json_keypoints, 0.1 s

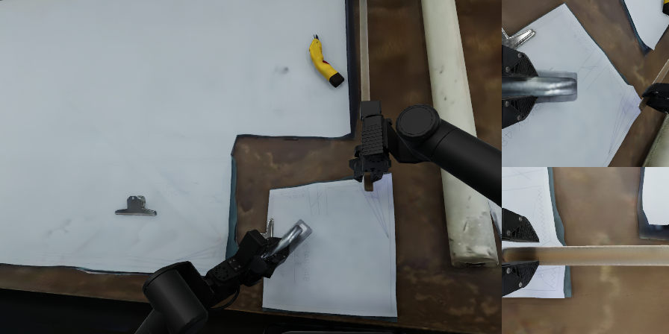R 522 -86 81, 5 0 -100, 0 -100 0, 24. L 318 139 92, 51 -46 -73, -67 -74 0, 22. Camera 151 3 990, 39 24 -89, 10 -97 -22
{"right": {"points": [515.0, -85.6, 201.1, 521.7, -63.6, 81.3, 521.5, -107.5, 81.3]}, "left": {"points": [256.6, 193.5, 179.2, 303.9, 123.0, 91.9, 331.8, 154.1, 91.9]}}

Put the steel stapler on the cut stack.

{"right": {"points": [515.0, -85.5, 201.1, 521.6, -75.4, 81.3, 521.5, -95.4, 81.3]}, "left": {"points": [236.2, 149.0, 169.0, 284.9, 80.1, 83.0, 299.7, 93.6, 83.0]}}
